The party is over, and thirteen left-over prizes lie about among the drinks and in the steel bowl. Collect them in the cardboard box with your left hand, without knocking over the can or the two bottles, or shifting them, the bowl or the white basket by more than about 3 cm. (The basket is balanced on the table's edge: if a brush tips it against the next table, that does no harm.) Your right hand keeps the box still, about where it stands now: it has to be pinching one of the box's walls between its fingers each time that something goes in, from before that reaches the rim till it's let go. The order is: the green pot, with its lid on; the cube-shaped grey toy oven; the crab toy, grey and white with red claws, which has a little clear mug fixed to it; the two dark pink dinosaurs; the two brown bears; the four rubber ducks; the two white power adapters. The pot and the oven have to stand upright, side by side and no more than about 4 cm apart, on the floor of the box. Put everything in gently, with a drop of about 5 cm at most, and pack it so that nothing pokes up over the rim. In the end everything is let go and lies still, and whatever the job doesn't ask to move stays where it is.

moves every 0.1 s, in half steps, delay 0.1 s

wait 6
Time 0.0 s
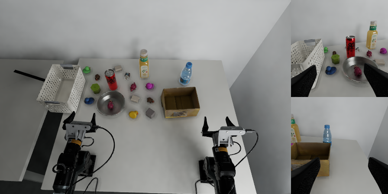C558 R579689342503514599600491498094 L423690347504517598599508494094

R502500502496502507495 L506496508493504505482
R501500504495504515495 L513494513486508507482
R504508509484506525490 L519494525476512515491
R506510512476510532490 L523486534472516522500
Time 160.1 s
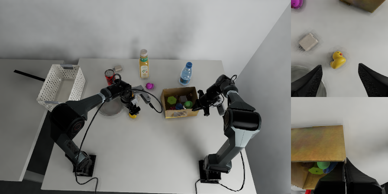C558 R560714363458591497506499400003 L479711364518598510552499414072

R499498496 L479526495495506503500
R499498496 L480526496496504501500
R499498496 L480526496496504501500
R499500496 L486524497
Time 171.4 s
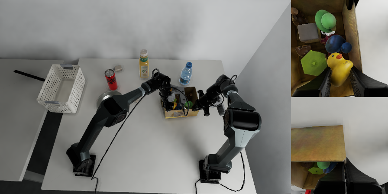C558 R560714363458591497506499400003 L531716370532594492498492400035

R499500496 L488504499497502503516
R498500498 L488504497495502505500
L491504496495502503500
L495502497
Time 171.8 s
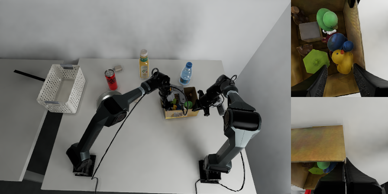C558 R560714362458591497507499400003 L530716371531595491498491400052

L497502497
L500496498498500498500
L502490498499498496500
L507474506501494488500
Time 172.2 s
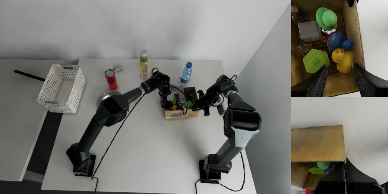C558 R560714362458591497507499400003 L529716371531595491497491400052

L511460513503492478500
L499442524504490474500
L483430539507490471500
L465438556508488473500
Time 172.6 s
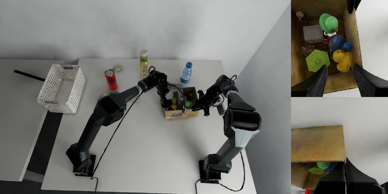C558 R560714362458591497507499400003 L529712372538592490499490401052

L452450565510488476500
L450468569509486477500
L447482570509486479500
L449496571509486479518
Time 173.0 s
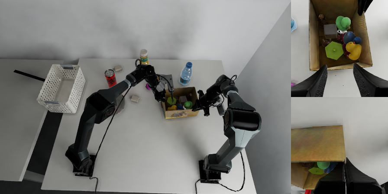C558 R560714362458591497507499400003 L520706381548587495504492400052

L449504571511486480519
L452512569510486482510
L452516569510486482500
L452520567510488484500
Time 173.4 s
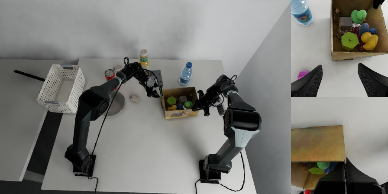C558 R560714362458591497507499400003 L511709391555583501510494401071

L450524565508488483500
L451526563508486483500
L454530557505486485500
L466526543503488488500
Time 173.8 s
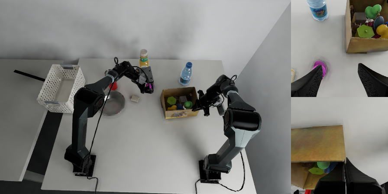C558 R560714362458591497507499400003 L502713401561578508515498401071

L473522537502490490500
L477518530502492492500
L480516526502492492500
L483516523500492492500
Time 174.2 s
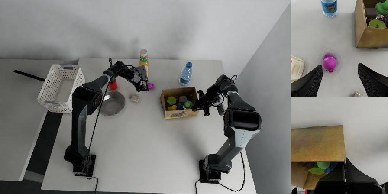C558 R560714362458591497506499400003 L497716406564576512519499402071

L485514521499492494500
L488510516499494494500
L491510512499494496500
L491510510499496496500
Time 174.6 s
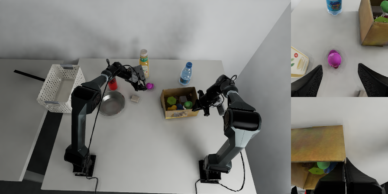C558 R560714362458591497506499400003 L494717409565575514521500402071

L491512512499496496500
L491512510499496496500
L494508509499496496500
L499504506499496496500
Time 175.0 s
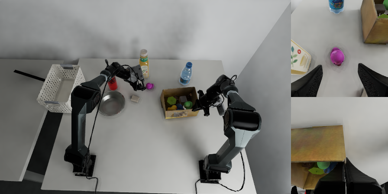C558 R560714362458591497506499400003 L492719411565574515522501402071

L502504502497496495500
L504504501497496495500
L502504500
hold
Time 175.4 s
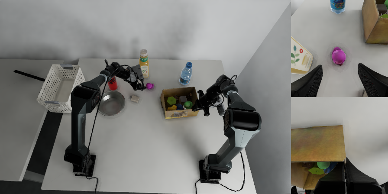C558 R560714362458591497506499400003 L492719411566574516522501403071

hold
hold
hold
hold
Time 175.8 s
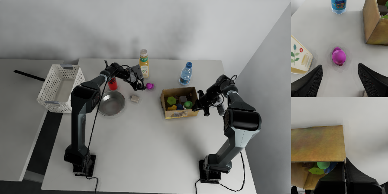C558 R560714362458591497506499400003 L492719411567573516524500403071

hold
L509506512502492500496
L519514527506484501500
L530524531504480499500
L543528526502480498500
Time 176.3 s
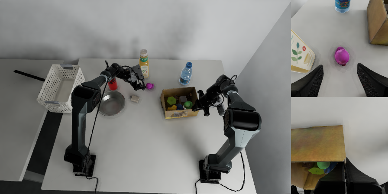C558 R560714362458591497506499400003 L492721414565573520529501404067

L547526517500486498500
L548520513502490498500
L540516513502492498500
L534514512504492499500
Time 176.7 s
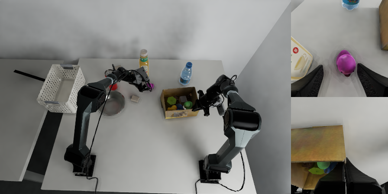C558 R560714362458591497506499400003 L498728416563573525536500407067

L526510510504494499500
L523506507
L519500506
L518494504504500499500
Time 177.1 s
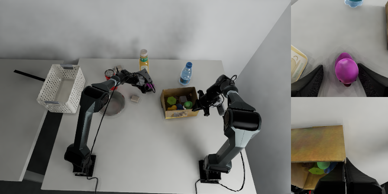C558 R560714362458591497506499400003 L501732417563573527540499408067

L514494503502502500460
L512494501502502500460
L510494500502502500460
L509494498503502503466
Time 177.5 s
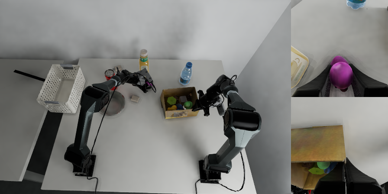C558 R560714362458591497506499400003 L501732418563573528541500409032

L509494498503504503472
L509494498502504502472
L506494499502502500472
L505486497
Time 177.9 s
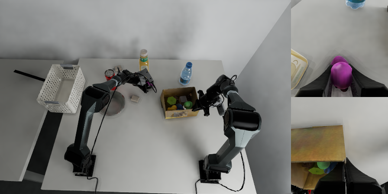C558 R560714362458591497506499400003 L502732417562573528541501409029

L501478496
L505460489
L510440484502502500490
L523422479502502498490
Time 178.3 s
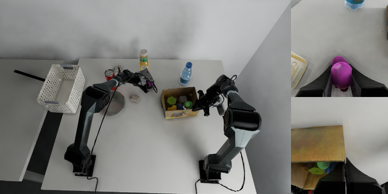C558 R560714362458591497506499400003 L503731417562573528541501409029

L534414475501502494490
L543410481502500492490
L548406488502500490490
L551408491503498488490
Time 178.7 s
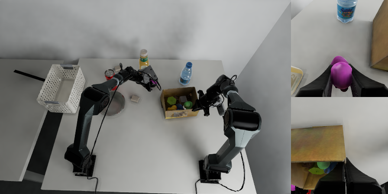C558 R560714362458591497506499400003 L509720412564573526539499408029

L553412492503496488490
L545428492505496489490
L536440494504496491490
L518456500506498493490
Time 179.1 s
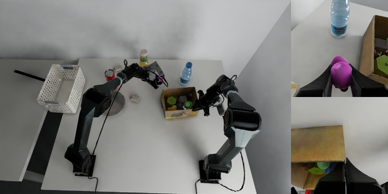C558 R560714362458591497506499400003 L518711410567570525539496408029

L506464508505496495490
L500470510505496495490
L497470512507496495490
L497472512507496495490
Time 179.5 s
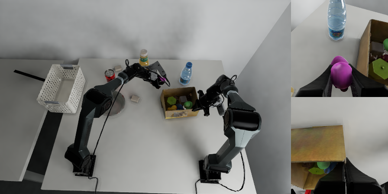C558 R560714362458591497506499400003 L520709409567570525539495408029

L497470512507496495490
L497476512505496497490
L498484510
L498492510
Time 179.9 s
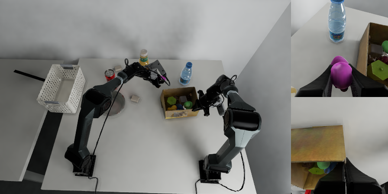C558 R560714362458591497506499400003 L520707409568569526539496408029

L498496508
L499498506
L499500504
hold
